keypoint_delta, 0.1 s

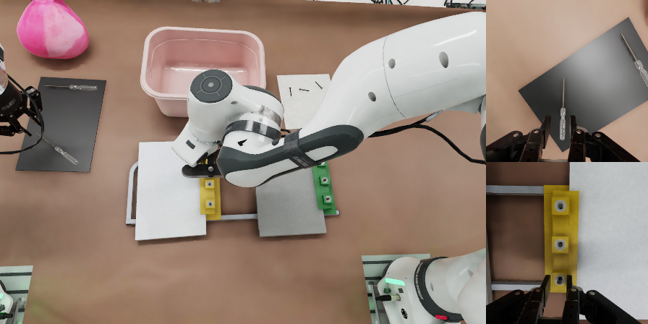R -11 801 317, 0 100 0, -100 0 -6, 22. L -443 742 371, 0 100 0, 56 -1 83, 27. Camera 859, 9 92 37, 99 -10 0

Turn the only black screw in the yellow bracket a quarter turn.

R499502500502499501502499502 L500500500503500504497500496
